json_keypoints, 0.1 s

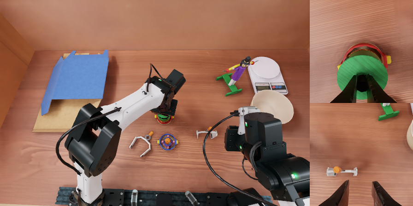R 226 -224 205, 63 -3 -78, -1 -100 3, 28. L 346 6 77, 16 -3 -99, -24 -97 0, 12. Camera 49 6 752, 44 5 -90, 3 -100 -4
{"right": {"points": [150.7, -220.9, 298.4, 226.1, -200.3, 204.3, 225.8, -247.8, 205.6]}, "left": {"points": [326.8, 10.6, 195.4, 342.2, -8.9, 76.9, 349.7, 21.9, 77.1]}}

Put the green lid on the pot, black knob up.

{"right": {"points": [147.7, -219.1, 301.9, 224.4, -194.8, 209.8, 224.9, -241.7, 209.8]}, "left": {"points": [327.8, 12.2, 189.6, 342.0, -2.0, 70.9, 346.9, 17.4, 70.9]}}
